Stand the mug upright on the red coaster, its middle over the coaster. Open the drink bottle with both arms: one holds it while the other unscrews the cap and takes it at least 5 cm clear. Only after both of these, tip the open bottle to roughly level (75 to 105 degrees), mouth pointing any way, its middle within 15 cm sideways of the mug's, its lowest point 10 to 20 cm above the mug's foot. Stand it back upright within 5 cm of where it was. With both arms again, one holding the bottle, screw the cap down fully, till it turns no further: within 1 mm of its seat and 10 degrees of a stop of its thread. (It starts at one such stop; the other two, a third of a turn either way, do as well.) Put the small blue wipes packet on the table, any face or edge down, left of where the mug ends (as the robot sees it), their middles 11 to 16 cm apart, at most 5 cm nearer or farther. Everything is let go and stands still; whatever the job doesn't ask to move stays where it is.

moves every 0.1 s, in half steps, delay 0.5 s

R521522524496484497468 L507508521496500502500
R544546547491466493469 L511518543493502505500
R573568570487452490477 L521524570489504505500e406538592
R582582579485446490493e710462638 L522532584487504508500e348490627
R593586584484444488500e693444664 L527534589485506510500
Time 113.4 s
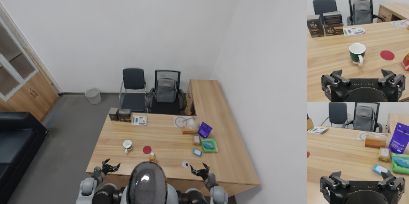C547 R585792344485555582598500518102e573755201 L417794352529557576594497466102e399745207

R594590579482444486500 L524542584481506510500
R594588579482448486500 L518540584483506510500
R568554550489472489500 L506526550491504507500
R570554550489470489500 L504526550491502507500e458458606
R557556552489462493500 L512526549491502505500e463456613
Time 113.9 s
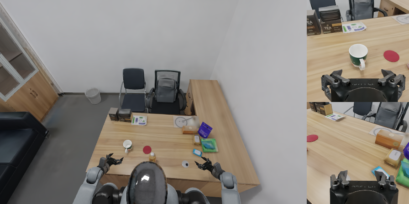C547 R597807360457564564581497558071e606752224 L422800370528566570593498464102e379746228

R566554567489462493500e482530687 L501516558495502509500
R542528549494480497500 L503516524494500503500
R519506526 L499504508e494488521
R506502501 Le495484509
hold
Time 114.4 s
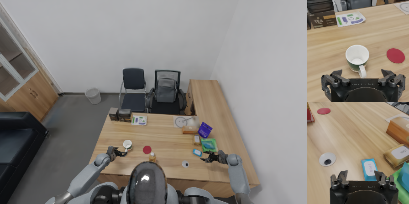C547 R613823372444574537554498584071e624746260 L427807386526575561592500461102e358736260

hold
hold
hold
R488518503 L506524517
R479536507500502500500 L512548537
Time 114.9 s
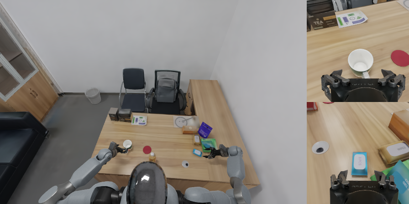C547 R618827379443576530546500589071e622749279 L427808389525576560592500461102e356733271

R467548510 L518568552e524558551
R467550510e493510507 L521578560e531560559
R473538509e497502508 L516564548
R483526506 L510546535
R491514507 L503526522e504502530
R493510505 L502516514e495484529
R498506504500502500460 L497508508500500502460
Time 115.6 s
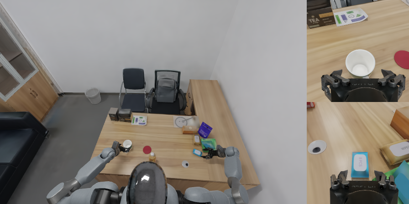C547 R613835381443576531547500588071e621752280 L431820398525576560592500461102e360741278

R498504502500502500460 L498502504500500500460
R500502500500502500460e508490497 L498500502500500500460e493484511
R500502500500500500460e508490497 L500498502500500500460e493484511
R502502496500498498460 L500498502500500500460
R502502498500500498460 L500498502500500500460
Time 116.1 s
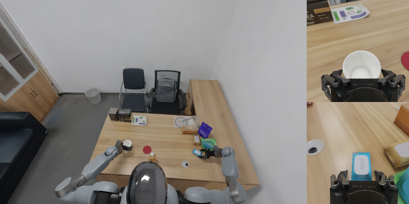C547 R610839382443576531547500588061e620753282 L433828403525576559592500461093e363746285

hold
hold
hold
hold
hold
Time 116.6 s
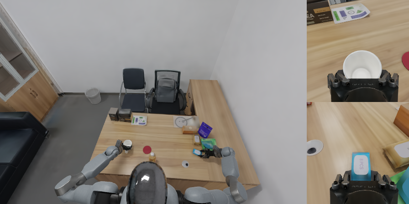C547 R610839382443576531547499588049e620752282 L433828403525577559592500461084e362744287

hold
R500462500 L500478500
R500422500 L500456500
R465394514504488502490 L526438501502510500490
R428390525508478501490 L552438498502518500490e489464527
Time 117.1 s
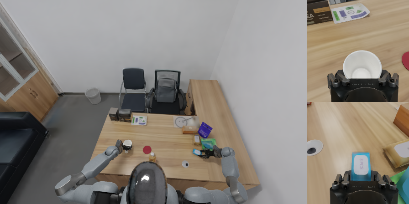C547 R610839382443576531548499588049e621751281 L433828403525577559592500461084e362743287

R387416536512468503490 L578460495502526500490e499478538
R372442538512462501490 L590484491502532500490
R358462539510458503490e480508567 L599504486500536498490
R354462542512458503490e475506576 L595508489500534500490
R362464541510458503490 L590508493500532500490e523510556
R360464539510458503490 L594508491500534500490
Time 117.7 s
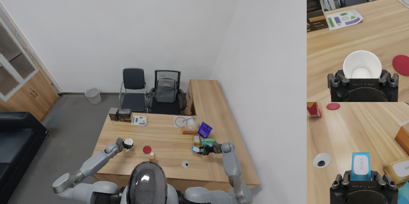C547 R601821384441576526539499592049e624747281 L439818402529577557589500454084e361740290

R360464543510460503490 L588508493500532500490
R362464541510460503490e453490594 L586508492500530500490
R383468536510468503490e461478581 L564506494500524500490
R411476529508474501490 L548504496500518500490e515486542
R456486517504486502490 L522502501500508500490e505482528
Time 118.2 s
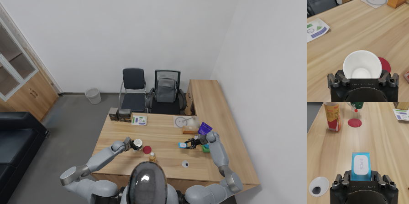C547 R568813392433574509504491600049e617749296 L463819399546577545570500429084e365742301

R483490510 L506498503
R504494503
R502494504
R500494504
R500494502
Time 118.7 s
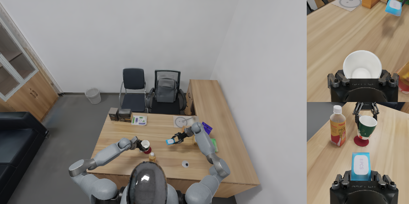C547 R538807400432573495475483595049e607748315 L481820396554577534553500415084e371744312

R500496502
hold
hold
hold
hold
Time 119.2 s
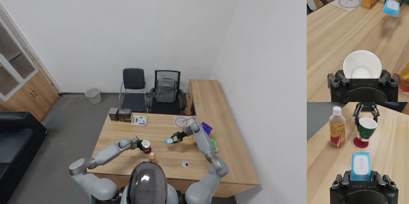C547 R539807400432573495475484595049e605748317 L481820397554577534553500415084e371743313

R476496505502494500490 L512518499
R455492511502488500490 L522538499
R427486517504480500490 L517542494
R420486520506476499490e457468562 L503534494e504490514
R412484521506474501490e452460566 L496516500500500502518e496478517
R418488522506474499490 L494508501500500502518
R416486522504474500490 L498504500500500500517
R412486523504476500490 L495508495498500502507
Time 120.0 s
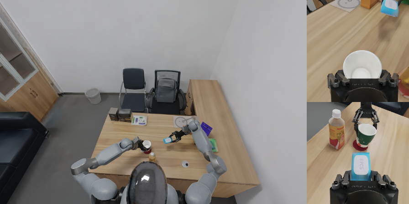C547 R531805402432573491468482593049e600747322 L484825396555576534553499415084e373744315

R412484523506476499490 L493482493e489470509
R416486518506476499490 L491454491e481456508
R419492500504482498490 L490414497506498503500
R421496483504486498490 L489400493510494503500
R436500469502492498490e493482509 L496402498525488507487
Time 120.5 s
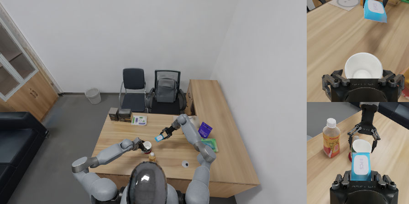C547 R509800407434573479448476582049e585740337 L484826397555576535553500415100e372741317

R447500462e514478502 L495416505538482512487
R474506469 L505444491529486509490
R483506476 L503464488521490506500
R486502484 L501484494511494505500e497480510
R490504487e508478503 L503500490e498472516
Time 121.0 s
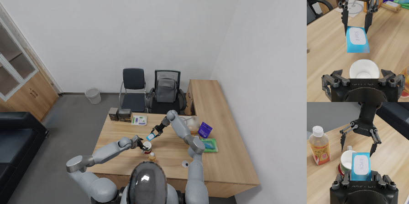C547 R488797406437573473437473573049e572733346 L480806399549574546559510420098e368734316

R495506493e507472507 L498500500500500502460
R506506497 L496506498498500500460
R504504500 L498506498500500500460
L498506498500500500460e499486506
L500504498500500500460e499486506
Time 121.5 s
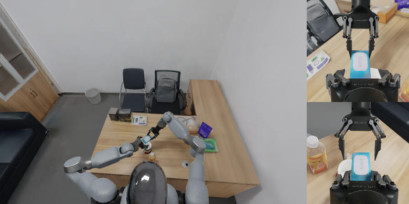C547 R483797401438573472436474572049e574731346 L480797399541568561565526428089e367732314

L498504498498500502460
L498504498498500500460
L498504498500500500460
hold
hold
